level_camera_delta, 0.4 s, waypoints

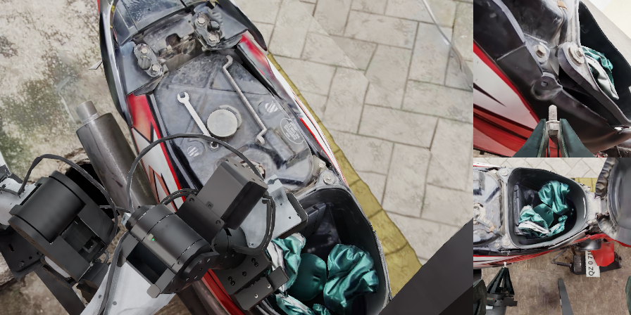R 26 922 318, 42 87 25, 52 -1 -85, 98. L -91 1269 423, 85 35 39, 52 -59 -62, 10. Camera 1444, 0 90 44, 100 0 0

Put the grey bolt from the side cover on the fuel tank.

R500500500500500500501 L481417540534529540490
